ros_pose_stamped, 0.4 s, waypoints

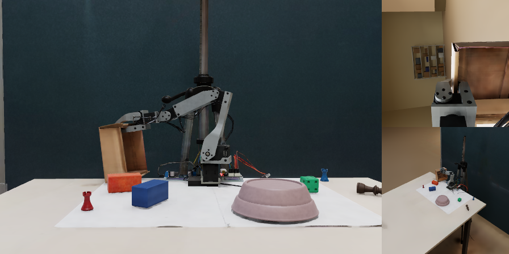R -44 -181 122, -19 -97 -16, 5 15 -99, 5. Camera 635 -29 141, -100 -1 -5, -1 100 0
pose: {position: {x: -0.0439, y: -0.1806, z: 0.1219}, orientation: {x: -0.083, y: -0.756, z: 0.647, w: 0.057}}
gripper: {position: 0.0049}

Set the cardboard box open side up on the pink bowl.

pose: {position: {x: -0.0438, y: -0.1809, z: 0.1279}, orientation: {x: -0.081, y: -0.747, z: 0.657, w: 0.059}}
gripper: {position: 0.0000}
